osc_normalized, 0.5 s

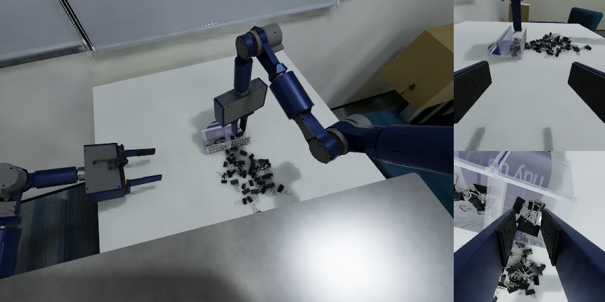R 544 -162 62, 0 0 -100, 33 -94 0, 26. L 464 124 85, 11 -93 -35, -99 -12 0, 86. Base. Head -14 58. Camera 117 -14 655, 51 -13 -85, -25 -97 0

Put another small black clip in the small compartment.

[-0.002, 0.002, -0.020, 0.000, 0.000, 0.000, 0.04, 0.000, 0.000, 0.000, 0.000, 0.000, 0.000, -1.00, 0.000, 0.000, 0.000, 0.000, 0.000]
